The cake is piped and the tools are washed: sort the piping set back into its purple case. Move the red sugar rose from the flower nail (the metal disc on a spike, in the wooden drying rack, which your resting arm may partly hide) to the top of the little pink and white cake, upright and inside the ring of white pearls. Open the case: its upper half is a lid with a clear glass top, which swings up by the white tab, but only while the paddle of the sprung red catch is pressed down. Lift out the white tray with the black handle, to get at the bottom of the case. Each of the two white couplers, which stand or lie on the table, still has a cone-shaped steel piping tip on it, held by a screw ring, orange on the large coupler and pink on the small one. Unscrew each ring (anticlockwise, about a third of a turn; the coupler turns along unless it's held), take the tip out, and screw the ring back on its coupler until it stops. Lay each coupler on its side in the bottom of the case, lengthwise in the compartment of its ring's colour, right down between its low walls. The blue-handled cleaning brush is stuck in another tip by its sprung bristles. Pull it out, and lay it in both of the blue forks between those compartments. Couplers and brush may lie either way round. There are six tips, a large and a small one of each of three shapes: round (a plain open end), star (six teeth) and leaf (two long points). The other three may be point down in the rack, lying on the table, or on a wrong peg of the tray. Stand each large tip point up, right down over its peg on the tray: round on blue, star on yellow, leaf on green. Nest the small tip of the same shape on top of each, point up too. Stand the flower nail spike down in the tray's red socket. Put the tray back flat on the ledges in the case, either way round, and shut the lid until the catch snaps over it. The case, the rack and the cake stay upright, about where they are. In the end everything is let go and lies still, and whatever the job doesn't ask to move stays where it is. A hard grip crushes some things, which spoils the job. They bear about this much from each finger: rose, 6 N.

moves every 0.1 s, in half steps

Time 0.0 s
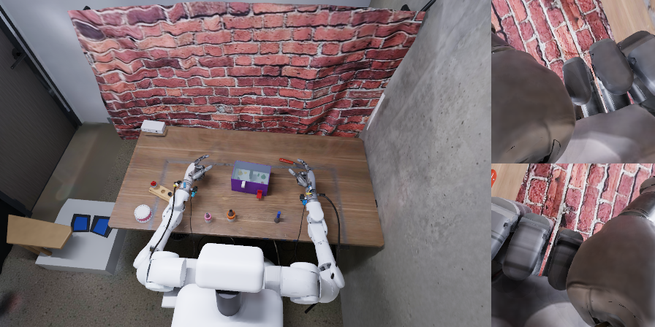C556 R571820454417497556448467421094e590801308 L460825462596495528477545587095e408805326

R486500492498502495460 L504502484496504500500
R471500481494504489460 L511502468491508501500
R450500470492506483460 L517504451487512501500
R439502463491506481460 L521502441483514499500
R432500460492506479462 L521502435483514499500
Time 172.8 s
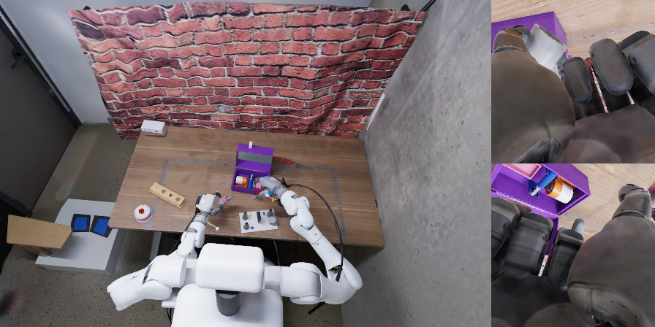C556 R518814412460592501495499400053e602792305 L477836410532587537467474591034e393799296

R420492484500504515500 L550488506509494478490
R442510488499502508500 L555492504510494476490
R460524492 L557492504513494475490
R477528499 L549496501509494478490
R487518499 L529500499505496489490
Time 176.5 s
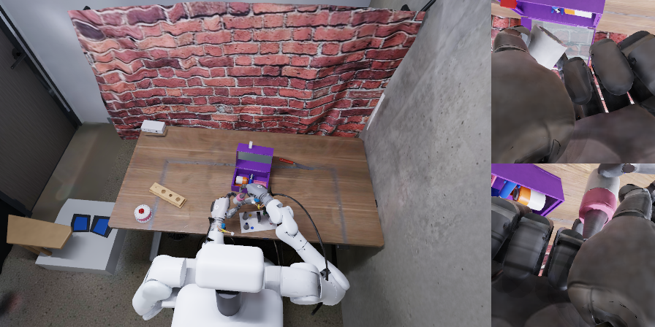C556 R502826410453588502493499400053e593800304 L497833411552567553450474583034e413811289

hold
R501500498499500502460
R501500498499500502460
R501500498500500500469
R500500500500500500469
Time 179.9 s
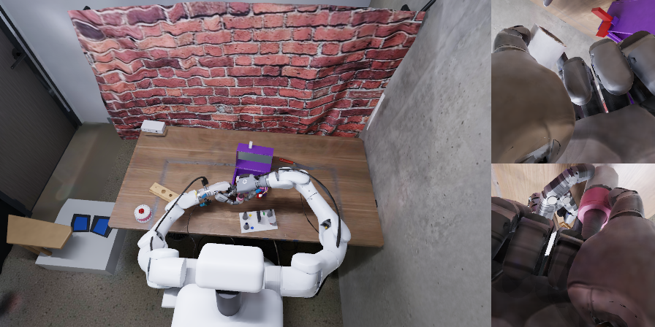C556 R503824412490599514590515459034e595776344 L500834413577550460550494586034e411799342

R503500503
R503500503
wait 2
R500500500
R499498497
R497492497
R498486495
R500474494
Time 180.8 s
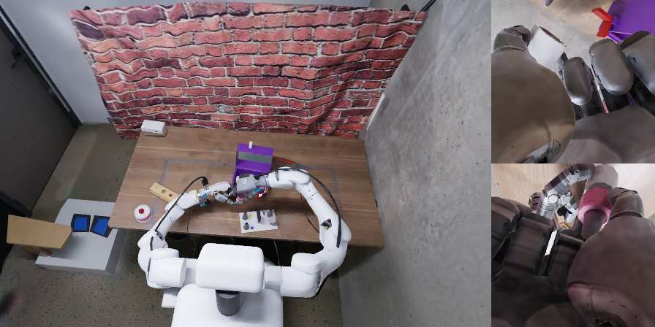C556 R503823412491599514590514459034e596775344 L500834413576550459550494586034e411799342

R500462494
R501450492
R498442488
R493434486500506500490
R486430481497514501490
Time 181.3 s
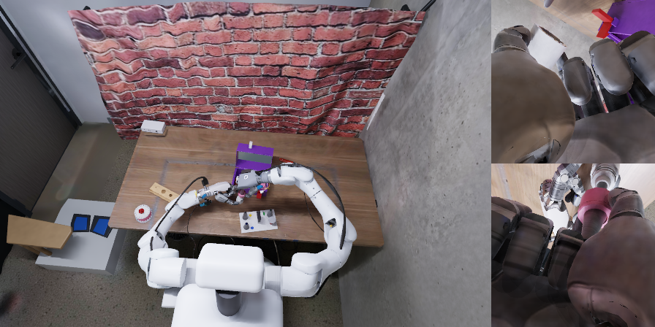C556 R504812410492599513589513456034e599771343 L500834413576550459550494586034e411799342

R467446464497522501490
R456468451497528501490
R446488434497526503490
R446496434497524503490
R449512437495528502490
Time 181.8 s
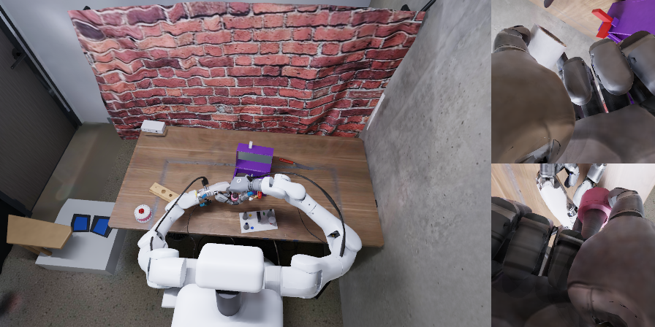C556 R496805401496599512575511435034e603775335 L500834413576550459550494586034e411799342

R451524442494532504490
R459546448492530503490
R469560456490528502490
R478568469490528502490
R482570475492526503490
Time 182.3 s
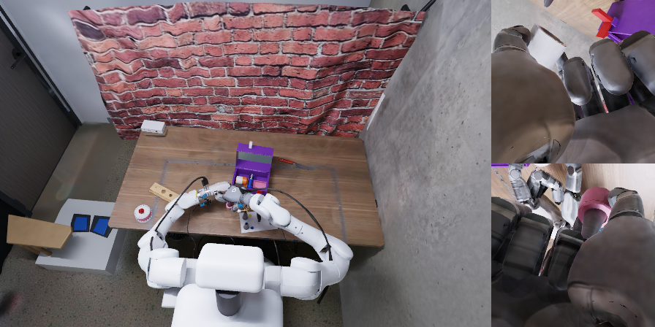C556 R490817395499600510550509414034e597788327 L500834413576550459550494586034e411799342

R486572477492524503490
R488574477492524503490
R489574480490524502490
R489576480490526502490
R488574482493526501490
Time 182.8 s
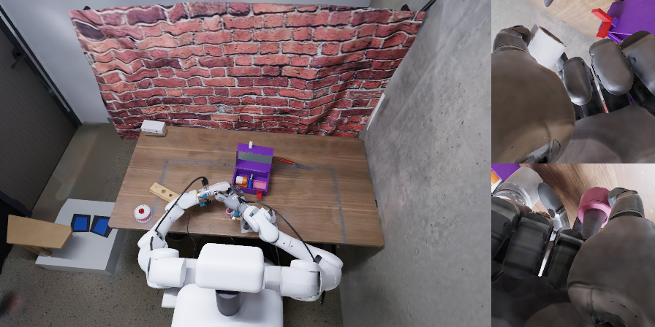C556 R489833394499600506527506404034e589799319 L500834413576550459550494586034e411799342

R487576479490526502490
R489580480490528502490
R490582483493528501490
R490568483493522501490
R492558483493516501490
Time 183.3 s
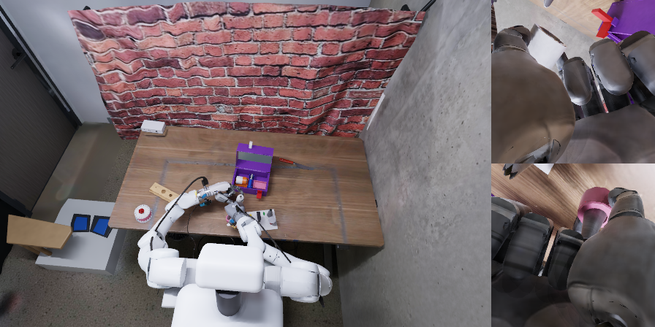C556 R488849392500600502505502400034e578807311 L500834413576550459550494586034e411799342

R493548491496512500490
R493544491497510501490
R492536492497508501490
R494524493497506501490
R495518496
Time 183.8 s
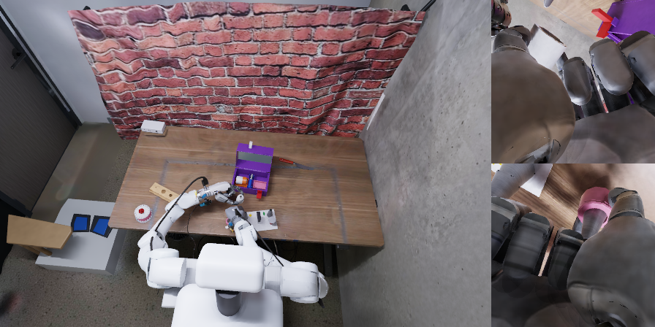C556 R488859392500600500496500400034e573810307 L500834413576550459550494586034e411799342

R495516496
R494516493
R493514495
R493514495
R493516495
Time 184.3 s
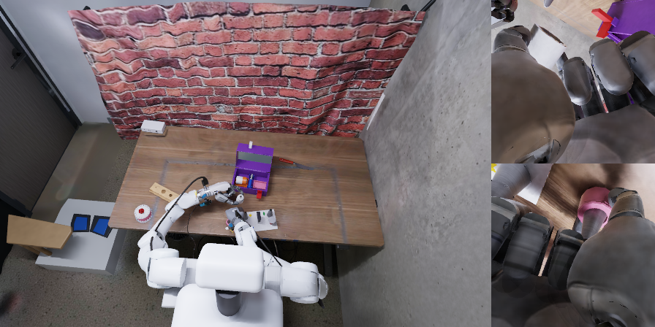C556 R488862392500600500496500400034e573810306 L500834413576550459550494586034e411799342

R493510495
R493504495
R496502494
R496502494
R494502493
R494502493
R496502494
